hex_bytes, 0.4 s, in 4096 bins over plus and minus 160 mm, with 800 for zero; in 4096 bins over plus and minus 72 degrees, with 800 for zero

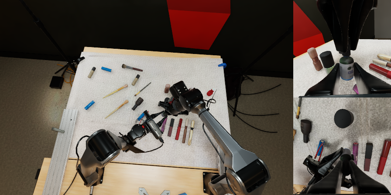R 111 783 214, -26 97 1, 93 25 -25, 13. L 96 828 212, 80 6 60, 59 16 -79, 24. Camera 904, 1 94 35, 100 -1 0

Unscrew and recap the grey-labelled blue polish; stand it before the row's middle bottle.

7F98038337ED83085DFFF8227FD7FD801804805FFF
